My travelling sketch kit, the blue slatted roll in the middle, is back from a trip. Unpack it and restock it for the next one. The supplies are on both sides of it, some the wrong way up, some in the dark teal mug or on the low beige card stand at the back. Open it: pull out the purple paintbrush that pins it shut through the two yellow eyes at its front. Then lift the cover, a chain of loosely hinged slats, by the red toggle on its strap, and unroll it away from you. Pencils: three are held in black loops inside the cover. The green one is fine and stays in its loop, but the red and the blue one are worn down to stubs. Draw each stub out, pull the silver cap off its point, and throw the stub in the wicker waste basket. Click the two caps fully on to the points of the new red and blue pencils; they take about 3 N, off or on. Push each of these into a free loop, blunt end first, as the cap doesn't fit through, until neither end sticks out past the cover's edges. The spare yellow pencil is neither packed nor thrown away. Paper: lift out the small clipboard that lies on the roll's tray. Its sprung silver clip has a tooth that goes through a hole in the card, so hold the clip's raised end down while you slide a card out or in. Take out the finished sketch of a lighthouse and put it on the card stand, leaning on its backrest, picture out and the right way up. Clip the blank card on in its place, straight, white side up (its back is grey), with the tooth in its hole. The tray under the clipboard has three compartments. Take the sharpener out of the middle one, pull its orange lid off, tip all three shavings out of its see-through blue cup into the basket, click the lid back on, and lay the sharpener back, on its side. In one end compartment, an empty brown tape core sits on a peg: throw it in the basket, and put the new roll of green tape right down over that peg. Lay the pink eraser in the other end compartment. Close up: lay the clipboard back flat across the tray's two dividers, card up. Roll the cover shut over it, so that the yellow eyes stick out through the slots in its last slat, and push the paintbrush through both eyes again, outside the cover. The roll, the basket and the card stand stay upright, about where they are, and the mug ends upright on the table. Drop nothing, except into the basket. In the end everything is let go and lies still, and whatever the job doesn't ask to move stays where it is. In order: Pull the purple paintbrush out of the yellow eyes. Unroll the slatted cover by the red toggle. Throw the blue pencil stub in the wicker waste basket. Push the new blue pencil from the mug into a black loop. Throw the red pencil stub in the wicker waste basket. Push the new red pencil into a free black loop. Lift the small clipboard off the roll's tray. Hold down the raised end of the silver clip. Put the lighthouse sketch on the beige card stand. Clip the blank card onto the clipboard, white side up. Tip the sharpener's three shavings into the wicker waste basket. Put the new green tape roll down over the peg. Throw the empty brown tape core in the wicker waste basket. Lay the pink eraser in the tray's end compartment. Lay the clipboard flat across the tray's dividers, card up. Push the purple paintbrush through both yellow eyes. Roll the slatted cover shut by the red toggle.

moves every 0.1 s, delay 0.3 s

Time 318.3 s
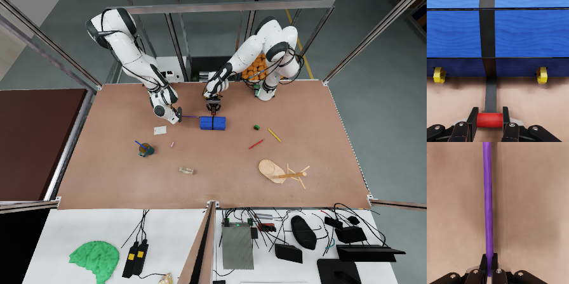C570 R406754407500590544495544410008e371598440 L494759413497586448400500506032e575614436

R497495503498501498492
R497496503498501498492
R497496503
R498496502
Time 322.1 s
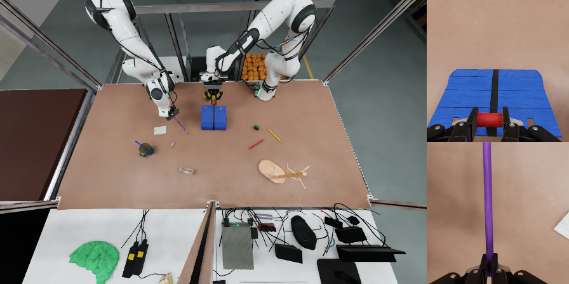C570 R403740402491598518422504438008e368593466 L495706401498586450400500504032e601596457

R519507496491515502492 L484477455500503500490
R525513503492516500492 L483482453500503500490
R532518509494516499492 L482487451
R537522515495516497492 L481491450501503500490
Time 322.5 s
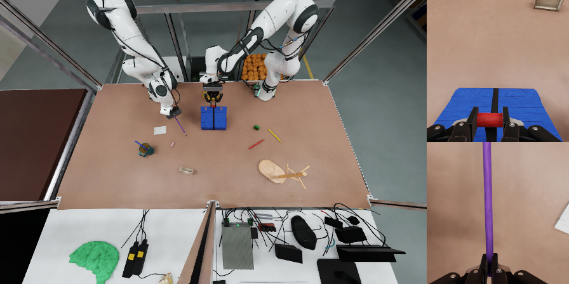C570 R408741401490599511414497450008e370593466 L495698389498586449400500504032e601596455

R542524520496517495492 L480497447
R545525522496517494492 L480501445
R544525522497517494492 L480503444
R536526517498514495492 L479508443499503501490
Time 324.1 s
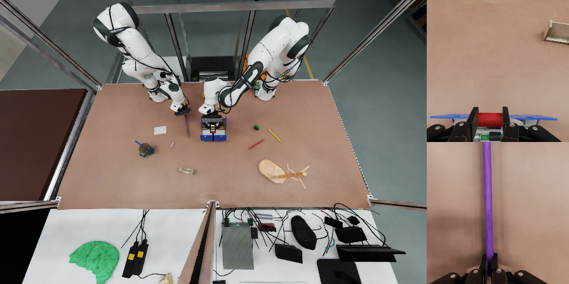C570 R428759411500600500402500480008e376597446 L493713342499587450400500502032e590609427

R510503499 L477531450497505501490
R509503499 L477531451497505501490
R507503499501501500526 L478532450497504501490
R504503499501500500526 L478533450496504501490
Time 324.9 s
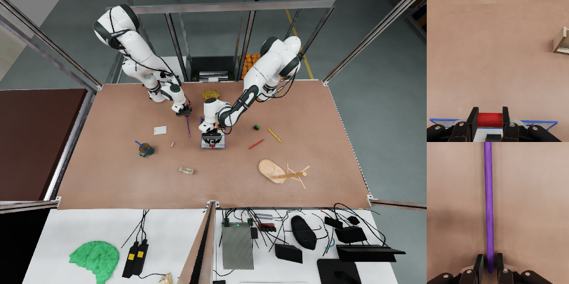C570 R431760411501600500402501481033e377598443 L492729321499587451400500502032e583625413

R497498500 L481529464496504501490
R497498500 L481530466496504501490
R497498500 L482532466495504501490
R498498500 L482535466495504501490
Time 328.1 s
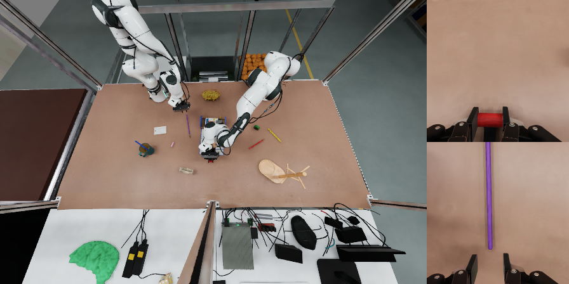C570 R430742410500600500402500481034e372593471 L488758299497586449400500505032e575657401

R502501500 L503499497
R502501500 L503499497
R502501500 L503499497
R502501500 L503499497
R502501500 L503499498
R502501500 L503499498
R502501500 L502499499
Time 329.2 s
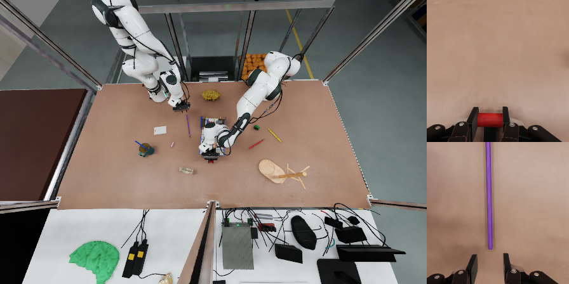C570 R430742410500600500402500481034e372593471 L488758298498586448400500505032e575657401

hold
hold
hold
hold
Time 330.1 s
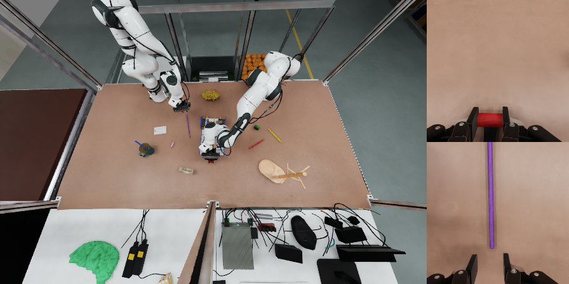C570 R430742411500600501402500481034e372593469 L488758298498586448400500505032e575657401

R516481467501480488500 L499500502501500500518
R520479465501478486500 L498500503501499501505
R522479467502477486500 L497500503
R524482469503476487500 L498500503
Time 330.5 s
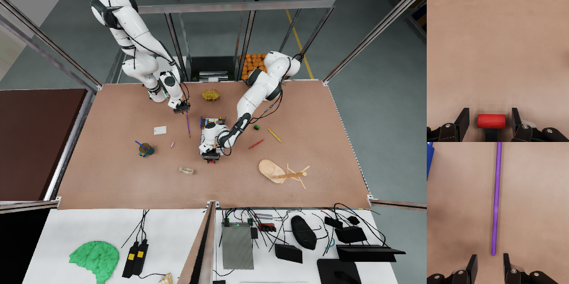C570 R432739404507600501405507469034e372593468 L489758298498586448400501506058e575657401

R525484469503476487500 L498500502
R527488468500476487500 L500486506
R527491467498477487500 L501471510
R522495478498483490500 L502471510
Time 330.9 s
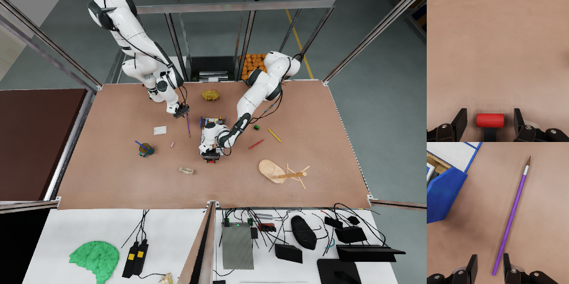C570 R437732392520598505417520448034e371593463 L488758298497586449400500506058e575656401

R520497482497485491500 L510465518502501499500
R519498483496486492500 L517465525505504498500
R519497480495485491500 L523463531507506497500
R519498476494485491500 L530464536509510496500
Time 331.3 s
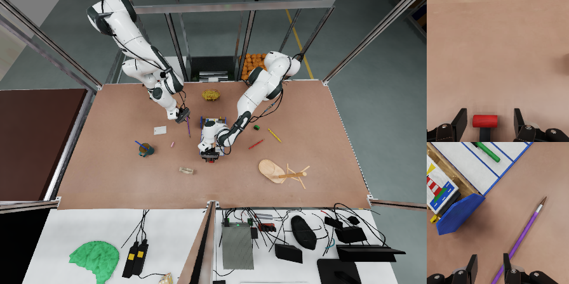C570 R442730382530595507431527433034e371594455 L486750298496585447400499507058e576652402

R519500474494485490500 L536466539510513495500
R518502472494485490500 L539469543511514495500
R514502479495490493500 L533480535509510496500
R514504478494490494500 L532481536509511496495
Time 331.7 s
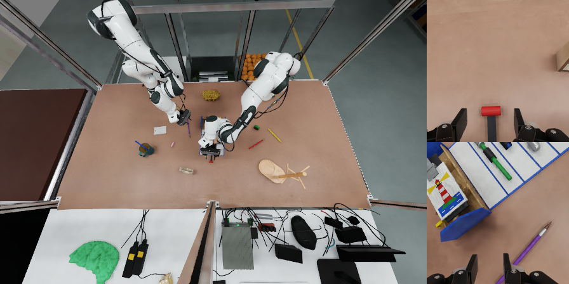C570 R446729376537593508445529422034e372595449 L490739304493587452401500515058e582641403

R515505477493489494500 L531480538510512496495
R517505474492487492500 L532477541511514496495
R514504479494491494500 L528482532509510497500
R514507477492491495500 L531479532508510496500
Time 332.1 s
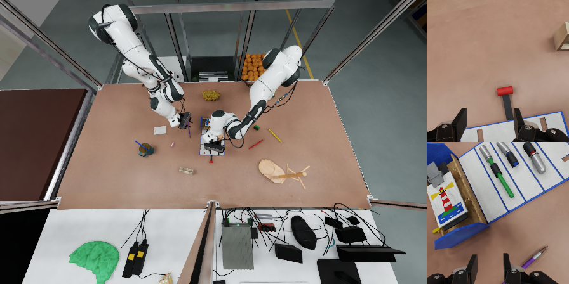C570 R449730370542590508456528414034e373597443 L497732311491591460404502528053e591629405

R516509475490490495500 L532478535509511496500
R518510472488489494500 L534475539510513496500
R516507479491492495500 L529481532508509496500
R516509478491491495500 L532479531508510496500
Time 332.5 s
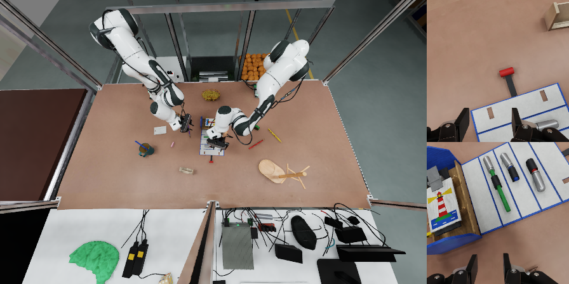C570 R452732363547588506467524409034e374600437 L503725318488594468408502540053e598622408

R517510476490490495500 L532479534509511496500
R519512472488488494500 L534476537510513496500
R522516467486487493500 L540478538509516497494
R525519462484485492500 L544481539509518498494
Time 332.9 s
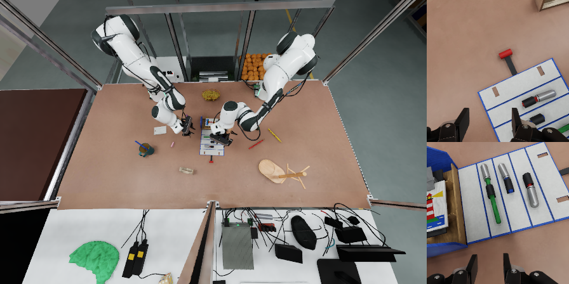C570 R455736357550587503477516404034e376603430 L509718325488597477414501551053e605615412

R521516469487488493500 L538488532507514499494
R517510479492493495500 L537496529504515502500
R512503489496497497500 L535501527503517506500
R510496496497499498500 L535506527502521509495
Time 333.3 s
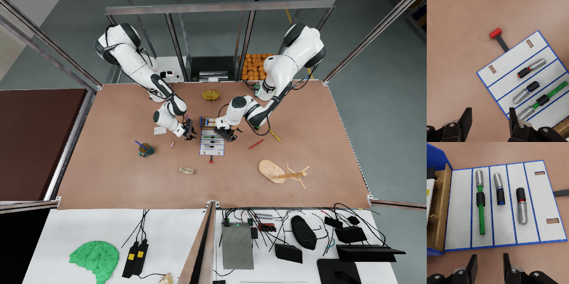C570 R458740349554584499490505401034e376607423 L516711333486598487423498564047e610610417

R509493500497499499500 L538510524501521511495
R507492501 L537514521500521511493
R506493501 L533517519500521511500
R504494501 L524522515498521511495
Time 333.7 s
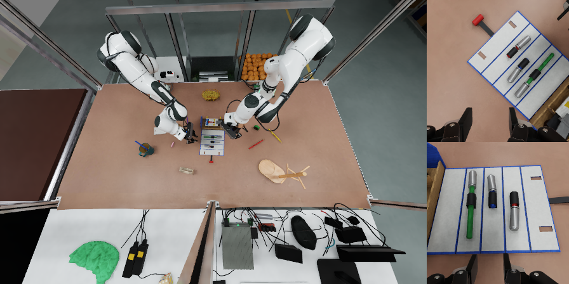C570 R460743345557582499494502400034e376611417 L525710340476597496442488581042e619605422

R501495501 L515526513496520512500
R499497501 L498534507494519513494
R498497501 L484541504493518515500
R498498501 L481535502495513513500
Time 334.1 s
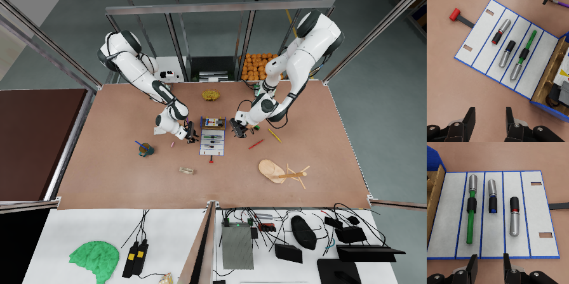C570 R462742345557582497495500400034e376611417 L534715344466594502465486593037e626604424

R498498502 L478538498495512512500
R499498502 L479539495494512510500
R499498502 L478538493494512509500
R498498502 L483530495496508507500
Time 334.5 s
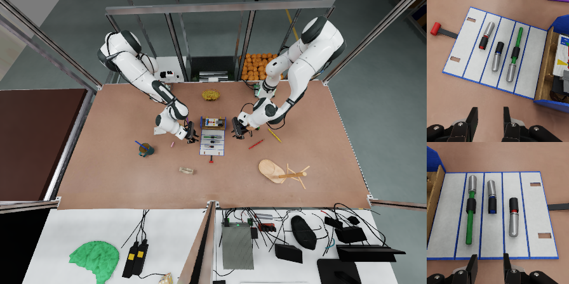C570 R462742344558582497495500400034e376611418 L530724345455590502483489598033e632609417

R498499503 L485525493496507506500
R498500503 L487521492496506505500
R498501503 L489520491496505505500
R498501503 L490519492496504504500
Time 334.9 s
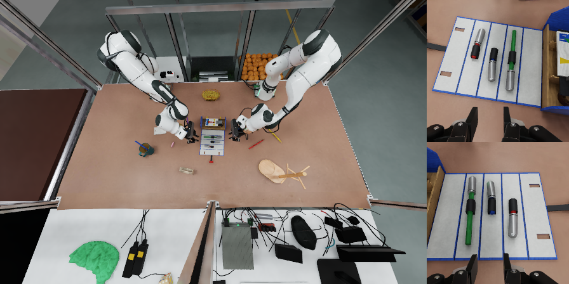C570 R462741344558582497495500400034e376611418 L525732345449586504495493600033e634617409

R498501503 L491519493497503504500
R499500502 L492518494497503503500
L492517495498503503500
L492516495498503503500
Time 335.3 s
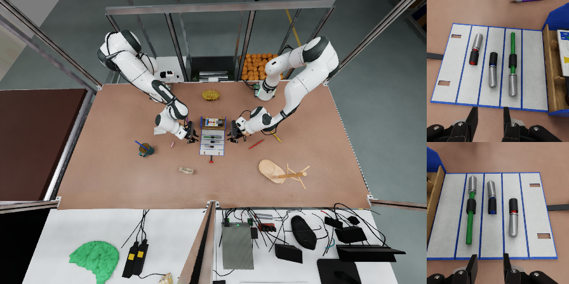C570 R462742345557582497495500400034e376611418 L522736343446584503501497600033e635621405

L492516495497503503500
L494514495498501502500
L496512496
L498510496
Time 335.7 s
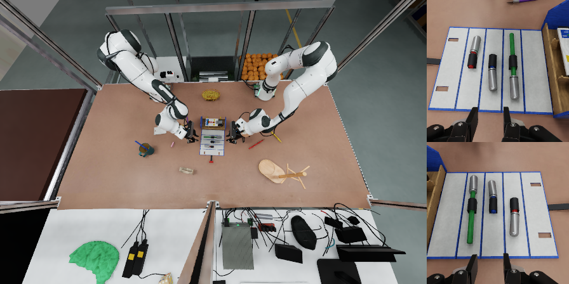C570 R462741345557582497495500400034e376611418 L520738343444583504505499600033e636625402

L499508496
L499508497
L499508498
L499506499
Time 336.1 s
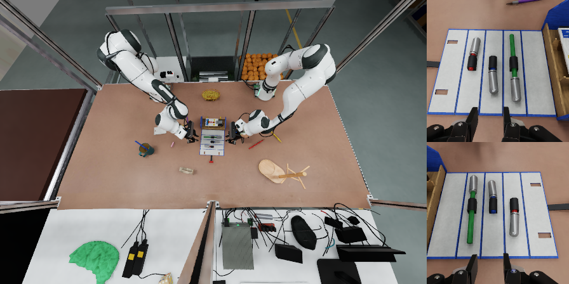C570 R462741345557582497495500400034e376611418 L519739342443582504505499600033e635626401

L499503499
hold
hold
hold
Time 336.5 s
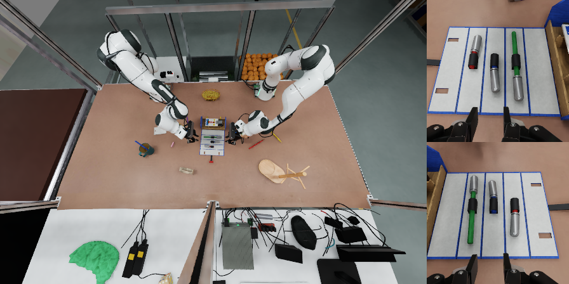C570 R462741345557582497495500400034e376611418 L519741342443582503505500600033e635627400

hold
hold
hold
hold
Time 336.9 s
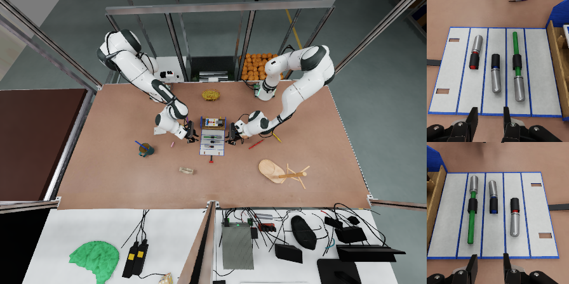C570 R462741345557582497495500400034e376611418 L519741342443582503505500600033e633628399

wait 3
L491507502
L481516503
L470524503500501500500
L464528502
L464528500
L472523498
L479520496
L486517494
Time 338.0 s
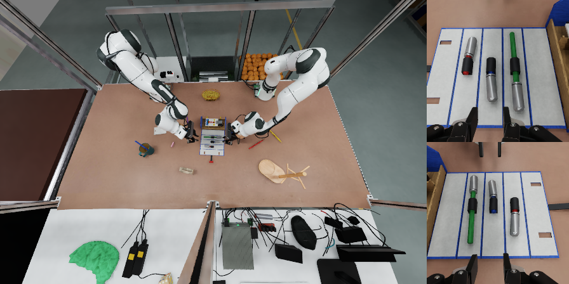C570 R462741345557582497495500400034e376611418 L512747344444582504507500600033e629630397

L489514494
L490512494
L491510495
L491510497
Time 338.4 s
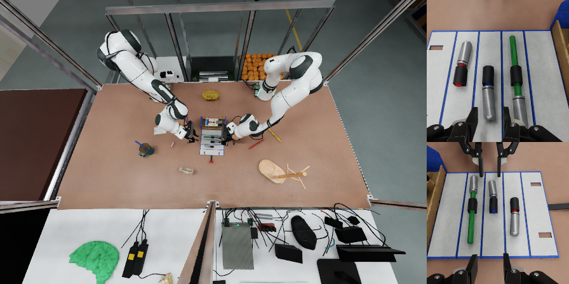C570 R462741345557582497495500400034e376611418 L506753344443582504508500600033e623636394

L492510498
L493508498
L494508498
L494507498
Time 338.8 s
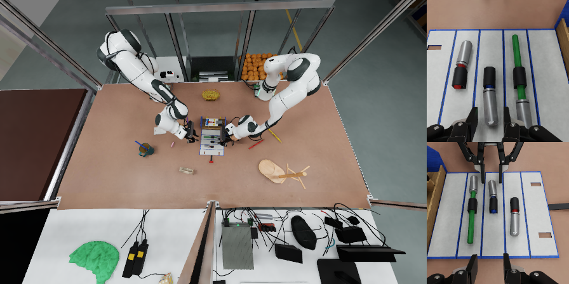C570 R462741345557582497495500400034e376611418 L504755343443582504507500600033e621637393

L495506497
L496505497
L497504497
L498503497
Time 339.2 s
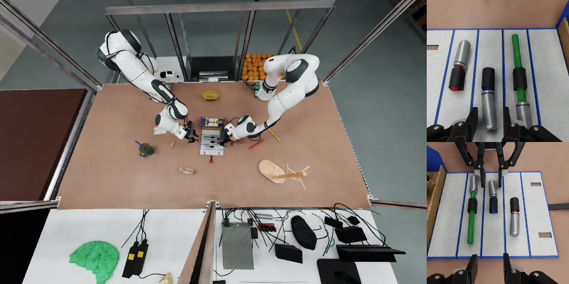C570 R462741345557582497495500400034e376611418 L503757344443582504508500600033e620639392

L498503497
L498502498
L498502499
hold
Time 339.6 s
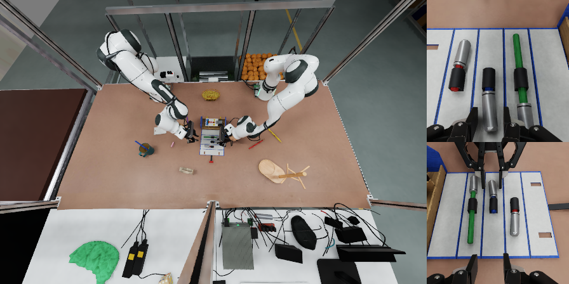C570 R462741345557582497495500400034e376611418 L503757343443582504507500600033e619639392

hold
hold
hold
hold
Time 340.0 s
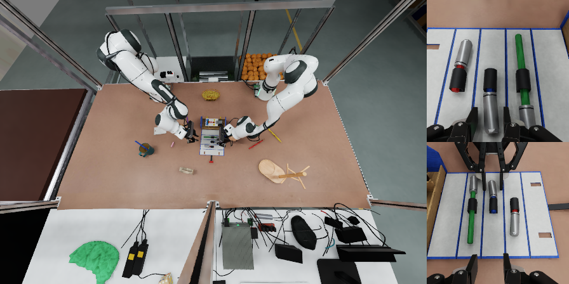C570 R462741345557582497495500400034e376611418 L502758343443582504506500600033e619640392

R504489503 L501499500500500500466
R509477507 L501499500500500500466
R513465510500500501500 L501499500500500500468
R516456513500500502500 L501499500500500500483
R515456515 L501499500500500500483
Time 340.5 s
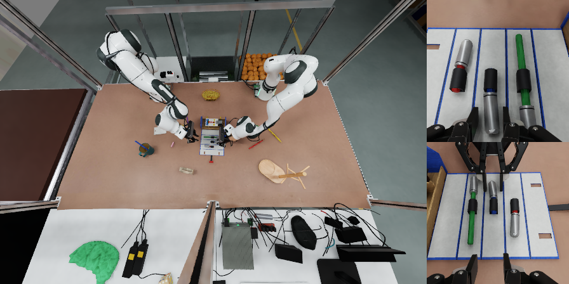C570 R463740345558582498495501400034e376610420 L502758343443582504506500600017e619640392

R516459518499501503500 L501499500500500500483
R516464521499501504500
R515471522500500504500
R518476526500500504500 L505497502
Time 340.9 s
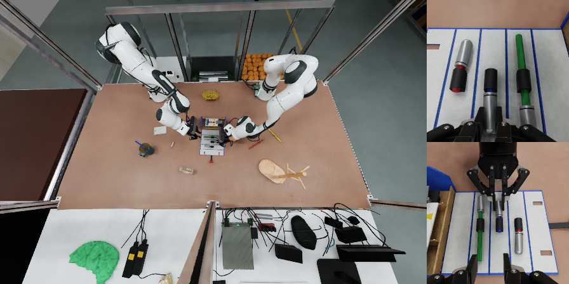C570 R470726348557582498495501400034e377605427 L502758343443582503506500600017e619640392

R520480527500500505500 L510495504500501500490
R520483525500501505500 L513494505
R522498526500501504500 L519493506
R524511525500501504500 L523492506500502501490
